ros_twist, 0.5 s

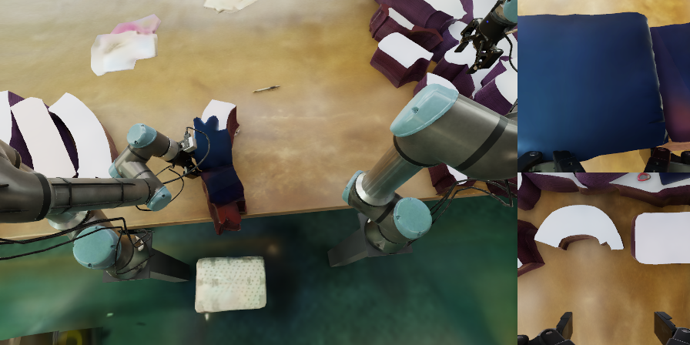R 440 -696 378, 0 5 -100, -100 0 0, 86. L 316 201 57, 6 -40 -92, -99 -14 0, 68. Camera -180 3 1058, 41 -3 -91, -9 -100 -1

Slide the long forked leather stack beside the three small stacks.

right_twist: {linear: {x: 0.000, y: 0.000, z: 0.000}, angular: {x: 0.00, y: 0.00, z: 0.00}}
right_gripper: {position: 0.086}
left_twist: {linear: {x: 0.041, y: -0.204, z: 0.000}, angular: {x: -0.01, y: 0.00, z: -0.05}}
left_gripper: {position: 0.068}
